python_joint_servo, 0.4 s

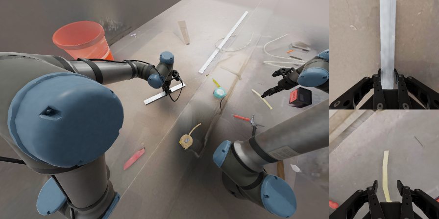R joints 44 -61 96 -124 -91 -65, 527 -743 22, 0 0 -100, 32 -95 0, 58. L joints -113 -127 -89 -55 92 36, 570 6 -12, 0 1 -100, -86 -51 0, 37. Camera 123 1 620, 43 1 -90, 1 -100 -1
right.servo_j([0.768, -1.057, 1.671, -2.161, -1.582, -1.129])
right.gripper.move(0.058)
left.servo_j([-1.971, -2.222, -1.548, -0.953, 1.601, 0.637])
left.gripper.move(0.037)

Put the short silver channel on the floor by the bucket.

left.servo_j([-1.972, -2.204, -1.537, -0.985, 1.602, 0.636])
left.gripper.move(0.000)
